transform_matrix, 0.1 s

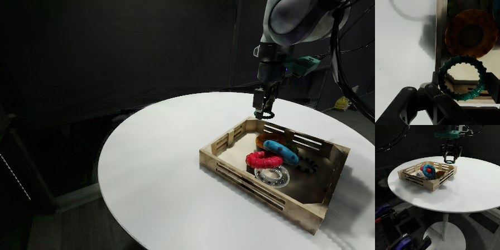R 635 77 96, -1 2 -100, -27 96 2, 64. Camera 287 553 369, 77 -41 -49, -49 -87 -4
matrix: -0.962 -0.274 -0.012 0.635 -0.274 0.962 0.016 0.077 0.008 0.019 -1.000 0.096; gripper: 0.064

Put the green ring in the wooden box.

matrix: -0.969 -0.249 -0.001 0.627 -0.249 0.969 -0.002 0.110 0.001 -0.002 -1.000 0.106; gripper: 0.023
